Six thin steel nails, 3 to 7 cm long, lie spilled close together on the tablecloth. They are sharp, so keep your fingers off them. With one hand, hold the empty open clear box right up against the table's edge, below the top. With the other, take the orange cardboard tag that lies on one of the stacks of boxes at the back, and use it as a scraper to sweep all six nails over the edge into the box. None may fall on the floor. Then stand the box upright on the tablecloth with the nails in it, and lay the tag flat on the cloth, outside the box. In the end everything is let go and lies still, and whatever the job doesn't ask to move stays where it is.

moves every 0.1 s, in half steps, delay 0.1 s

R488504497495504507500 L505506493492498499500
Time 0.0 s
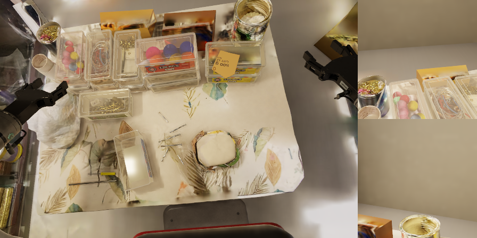C573 R570626324465527590593501536064e573618206 L411624309514556581599499483065e420614211

R477506491492506517500 L512512485482496500500
R463510487487508525494e485498474 L519516478474494501495
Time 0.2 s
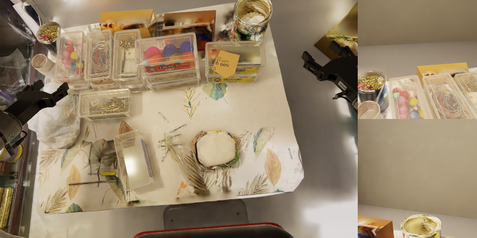C573 R567627323465528590594508534064e571618205 L412626308513561578599497486065e419614213

R458514485484512528494e484498468 L522518472468494500495
R460514483485514526492 L522520470466494500494
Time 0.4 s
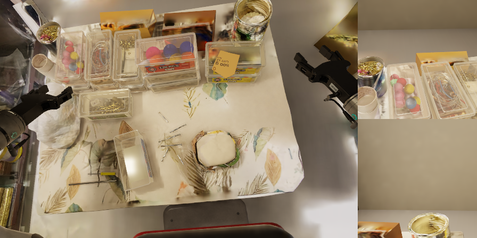C573 R563628322465529589593518531061e570618203 L414627305512568572599495488062e418612216

R462516483484514530495 L522520472468494502500
R456514483484512532493e485494472 L522520472468494502495e472468545
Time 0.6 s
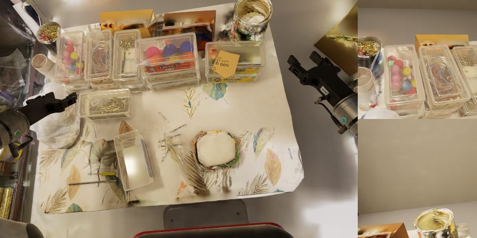C573 R559629320466531589592529525057e566618200 L416630302511576564599493492058e415610221

R458514483482512530495 L522520472466492500500e470464545
R464514483483512526493 L520518470466492500494
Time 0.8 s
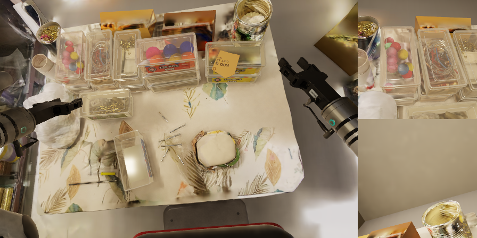C573 R554631319466532588588543519053e564617198 L419633299509584554600491496056e413607225

R460514485484514528495e500490470 L522518470466494500500
R460514483486514529493e502490468 L522518472466494500495
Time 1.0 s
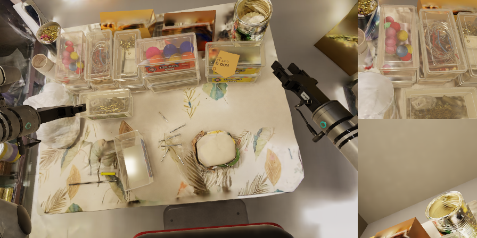C573 R549632317466534588584554511049e564617195 L421635296508590543600491501052e412604231

R464514481486512529495 L522518472466492500500e485462538
R464514483488512531493 L524518471466492500495e482460534
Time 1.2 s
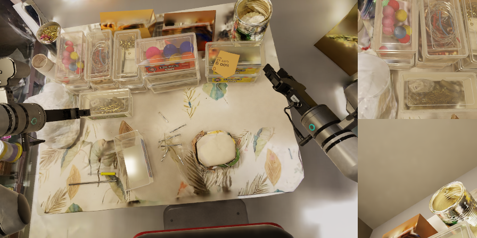C573 R544634315466535587576565503044e563615191 L425638291508596528599490507049e412599236

R460512485490512531495e497490473 L520518470466494500500
R462514485492512531495 L522518470466494498494
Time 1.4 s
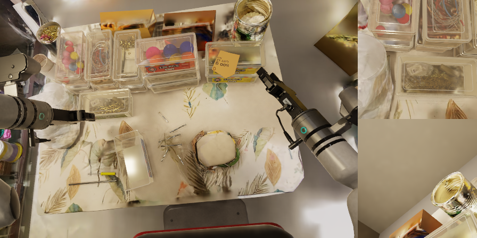C573 R540634314466534587569572499041e562615190 L426640289507598518599491510047e411597239

R464516483494512532500 L524518471466492498500
R462514485496514536495 L524518471466492498495e502470531
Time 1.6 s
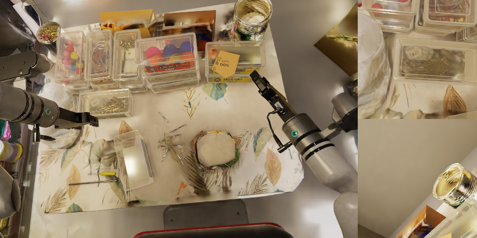C573 R535636312465532588560580494038e562614187 L428642286508599506599491514043e412594243

R462514485496514536500 L523518473468494498500
R462514485496514536495 L523518473468492498495
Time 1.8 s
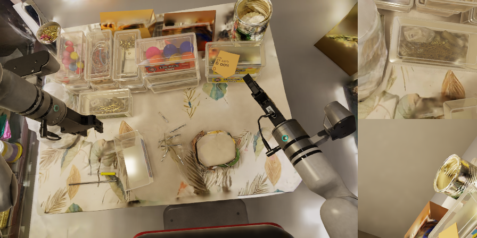C573 R530637310465529589549587491036e560612184 L431644282509599493598492518040e413592246

R463514485498514534500e524492487 L525518473466492498500
R481510490498508520500e529496495 L516510484480496500500e500474518
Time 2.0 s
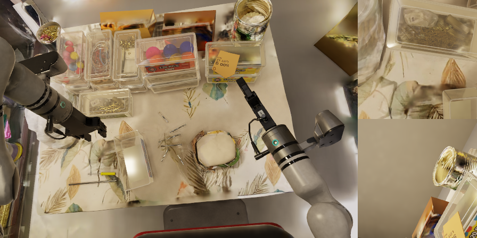C573 R525638309466524591532594487032e561611182 L433647278511597478597494523037e415589249

R485510490498504514500 L514508488484498500500e494472513
R479506493500508520500 L510508485482496500500
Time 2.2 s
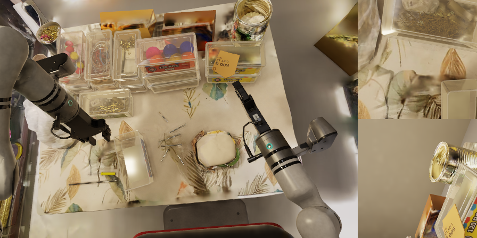C573 R524639308466524591529595486032e563611182 L435648277511596474597495524036e416587251

R475510491500506520500 L514510488482496500500
R487504494501504512500 L513508492488498499500
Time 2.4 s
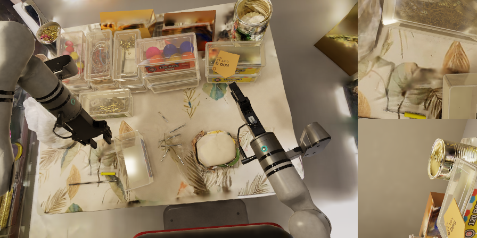C573 R521640307467521592521597485032e565611182 L436649275511594468597497526036e416585253

R491506495499504508494 L511506491490498499494e501484510
R488504497499504510494 L507506491490498499494e499480510
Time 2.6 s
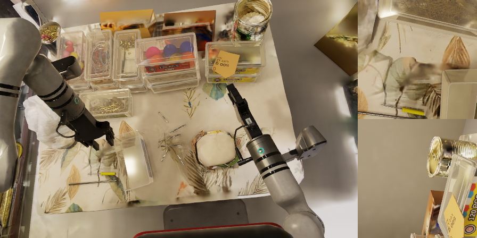C573 R520640306467520592517597485031e567611183 L437649274512592464596498527035e418584254

R486504496499504512500 L505502495492496499500
R488504497499504510500 L507504495492498501500
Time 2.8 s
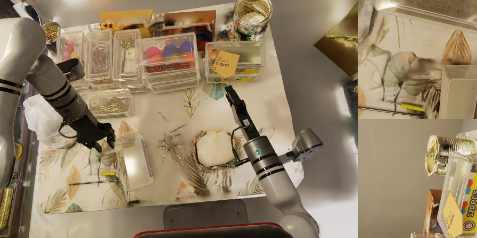C573 R518640306468519593513598484027e567611183 L438650273513591460596498528031e418582255

R489504495499504510500e520504515 L507506495490498501500
R490502497501504510500e524506519 L509506495492498499500
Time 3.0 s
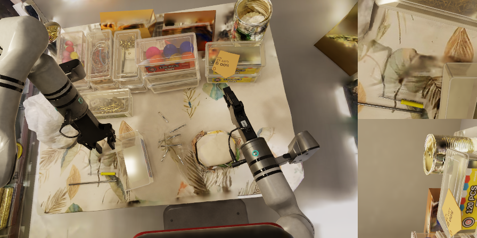C573 R517641305469518593508598484027e568612185 L438651272514589457596500529031e419581256

R496504498 L504502497
hold
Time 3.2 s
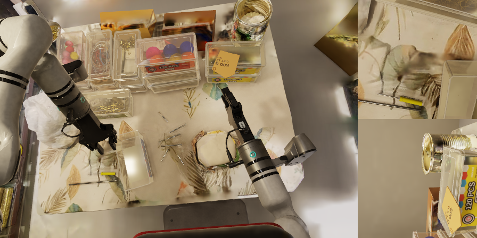C573 R516641305469517594505598483027e570612186 L439651272514588456595500530031e420581257

hold
hold
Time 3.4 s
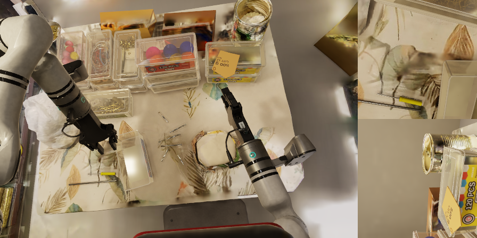C573 R516641305469517594505599484027e570612186 L439651272514589456595500530031e421581257

hold
R502510518502502500500 L502518496500502500500
R504518537504504500500 L504536497502504500500
R506518551508508501500 L505548495504506500500
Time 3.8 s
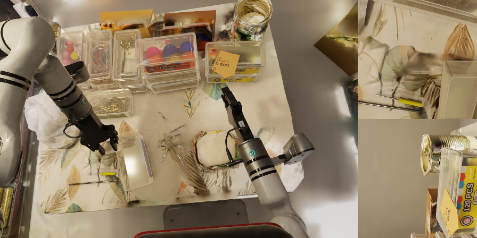C573 R517643307470517594505599484027e570613189 L439653272514589456596500529031e421582257

R504516553508508501500 L503546494504506502500
R499510542506506501500e505516559 L501536494
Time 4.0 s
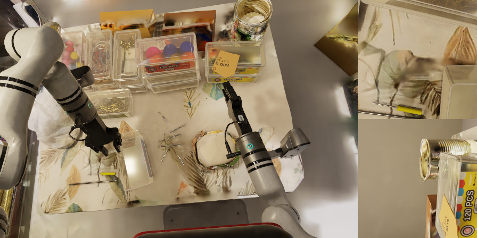C573 R518646314474514595504599487027e571616196 L440659271512589457596500527031e421585255

R496502536506506503500e502512551 L502530496
R496502532504506500500 L500528496
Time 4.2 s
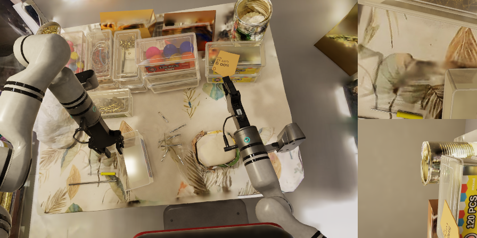C573 R518647317476512596503599488027e570617201 L440662271511590457596500526031e422586255

R497500528504506500500 L500526496
R496500520502506502500 L500520498
